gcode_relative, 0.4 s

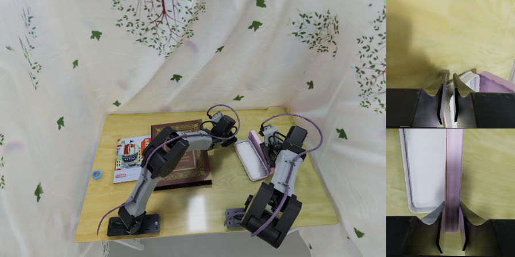R 206 -333 90, 53 7 -84, 28 -96 10, 19. L 358 -220 22, 56 -49 -67, 8 -77 63, 10. Camera -169 -17 908, 56 -1 -83, -6 -100 -3

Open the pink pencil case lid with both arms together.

T1 G91 G1 X1.6 Y-0.9 Z0.9 A-0.4 B-0.3 C0.0 S14.6
T2 G91 G1 X0.0 Y0.0 Z0.0 A0.0 B0.0 C0.0 S11.3
